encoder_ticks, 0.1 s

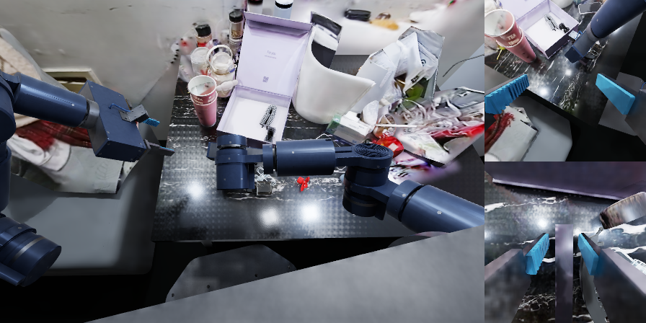R joints 146 -106 1 59 34 -86 -80, 522 -99 21, 35 -14 -93, -35 -94 0, 38. L joints -125 -97 132 -113 -35 105 6, 500 99 248, 17 -55 -82, -95 -30 0, 91. Torso joints 567. Base. Head -12 62. Camera 152 -16 705, 47 -12 -88, -21 -98 2
3707,840,2065,2719,2433,1067,1133,38,626,946,3551,765,1645,3247,2122,91,567,0,0,2048,1913,2753

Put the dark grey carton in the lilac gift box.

3703,839,2065,2715,2431,1074,1130,32,626,946,3551,765,1645,3247,2122,91,567,0,0,2048,1913,2753
